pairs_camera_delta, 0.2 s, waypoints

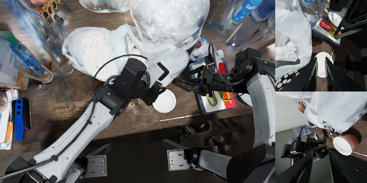R 159 -37 589, -88 -9 47, 39 43 81, 42. L 83 -15 631, 74 -8 66, 54 65 -53, 22. Camera 762, 1 -19 -98

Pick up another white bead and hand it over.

R: position x=+0 y=+1 z=-2 rotation rx=+0.3 ry=-0.1 rz=+0.0 grip=+1 | L: position x=-15 y=-14 z=-2 rotation rx=+1.8 ry=-10.1 rz=-2.6
